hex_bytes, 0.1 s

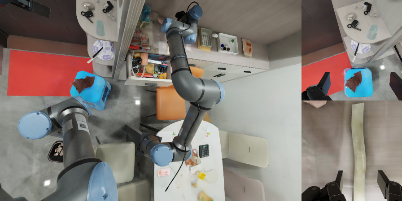R 469 821 602, 0 99 12, 100 0 -2, 54. L -224 440 322, 15 87 47, 95 0 -31, 88. Camera 1086, 34 94 9, 94 -34 0

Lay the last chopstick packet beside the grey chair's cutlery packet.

8027FF828800800800619800800800800800800000
